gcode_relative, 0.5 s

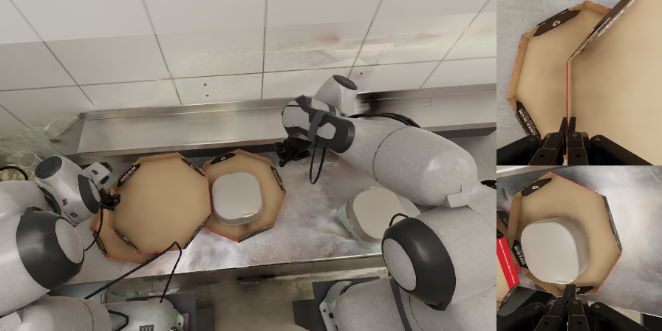R 444 -140 314, -16 37 -91, -6 -93 -37, 1. L 377 468 195, 0 -2 -100, 5 -100 2, 4. Camera 28 1 1213, 42 -3 -91, -8 -100 -1

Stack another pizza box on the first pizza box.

T1 G91 G1 X0.0 Y0.0 Z0.0 A0.0 B0.0 C0.0 S0.1
T2 G91 G1 X-3.5 Y69.6 Z-18.9 A0.0 B0.0 C0.0 S0.5
